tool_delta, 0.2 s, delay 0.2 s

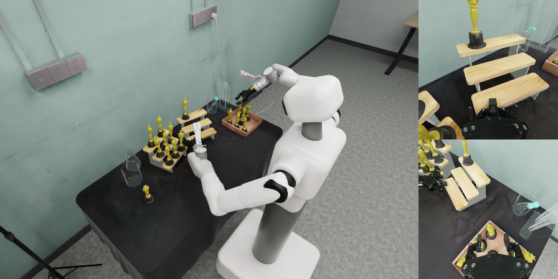R 189 913 1314, -73 69 -2, -2 1 100, 48. L -85 1045 1091, -19 37 91, 98 0 20, 0. Camera 1115, 0 69 72, 100 0 0

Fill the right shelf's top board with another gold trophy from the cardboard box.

R419541443506496493501
